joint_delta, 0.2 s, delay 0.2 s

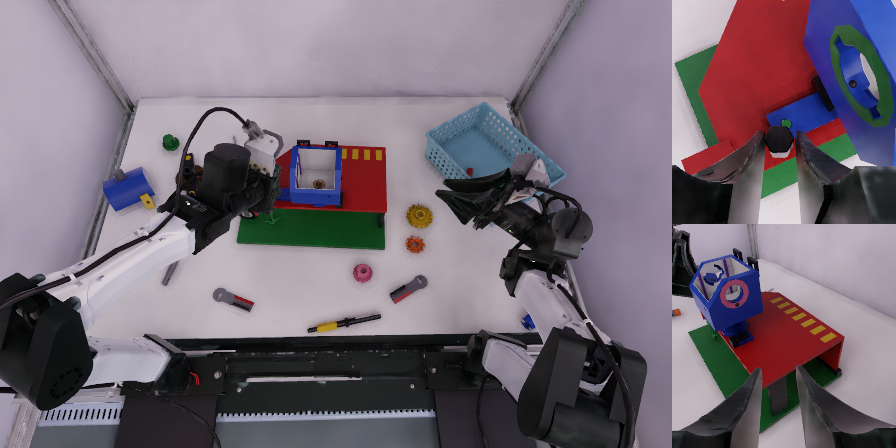R joints -18 64 22 62 -69 19, 291 -233 253, 61 78 13, 79 -61 -1, 25. L joints -30 81 53 -5 -2 -1, 353 109 163, 75 -38 -54, -46 -89 -1, 20. Camera -89 -10 837, 47 -2 -88, -2 -100 1

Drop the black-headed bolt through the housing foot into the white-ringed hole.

R500500500500500500499 L494533466593503493480
